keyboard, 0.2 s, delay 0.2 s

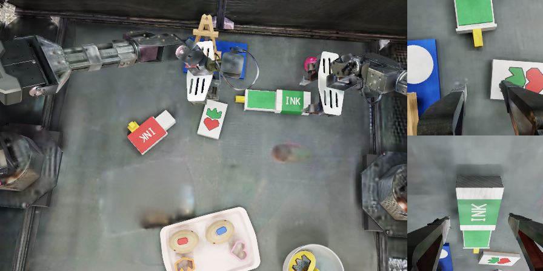R 267 956 353, -27 96 3, -6 1 -100, 64. L 45 960 372, 44 89 -9, -14 -4 -99, 36. Camera 1015, 1 97 25, 100 -1 0

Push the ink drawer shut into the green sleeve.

L> a1 f1 x1
